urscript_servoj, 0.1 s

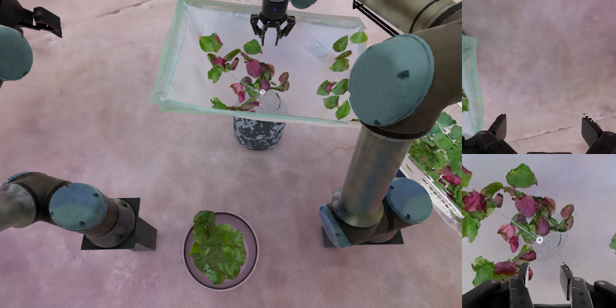R joints 106 -72 86 -105 -90 -158, 548 -110 598, 0 0 -100, -9 -100 0, 41. L joints 73 -126 112 -104 -82 -16, 375 478 803, 46 2 -89, -3 100 0, 88. Camera -185 19 1299, 42 1 -91, -1 -100 -1
servoj([1.8543, -1.2536, 1.5090, -1.8323, -1.5684, -2.7559]) # right
rq_move(136) # right
servoj([1.2736, -2.1976, 1.9632, -1.8066, -1.4252, -0.2771]) # left
rq_move(0) # left

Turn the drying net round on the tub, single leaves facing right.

servoj([1.8541, -1.2575, 1.5009, -1.8220, -1.5680, -2.7558]) # right
rq_move(138) # right
